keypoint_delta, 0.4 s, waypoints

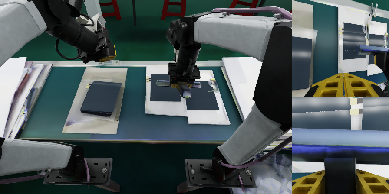R 122 448 367, 0 100 4, 100 0 -6, 29. L -114 315 383, 43 81 39, 88 -47 0, 0. Camera 553, -1 82 58, 100 1 0

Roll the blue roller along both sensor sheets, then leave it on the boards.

R459498491519499471460501478 L500499501500501499500501499
